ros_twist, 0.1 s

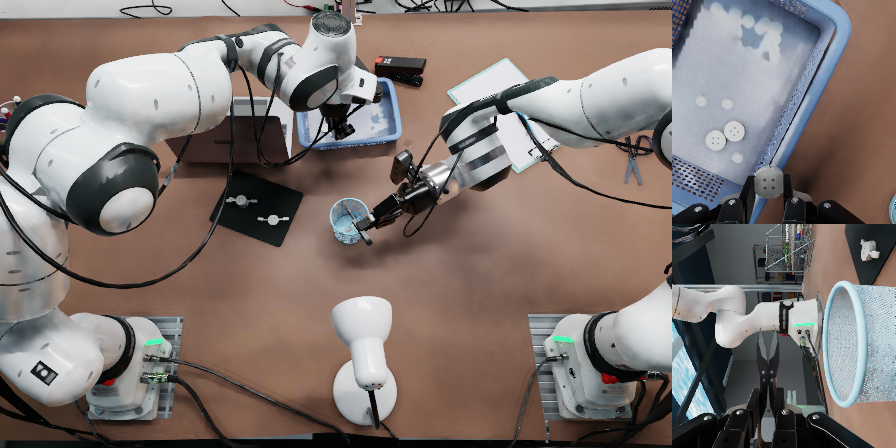R 247 -15 155, -49 87 0, 0 0 -100, 17. L 513 45 112, 0 0 -100, -84 -54 0, 27. Camera -46 29 1028, 32 2 -95, -1 -100 -2

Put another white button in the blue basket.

right_twist: {linear: {x: 0.003, y: 0.002, z: 0.001}, angular: {x: 0.00, y: 0.00, z: 0.00}}
right_gripper: {position: 0.017}
left_twist: {linear: {x: 0.098, y: -0.015, z: -0.043}, angular: {x: 0.02, y: 0.04, z: 0.00}}
left_gripper: {position: 0.000}
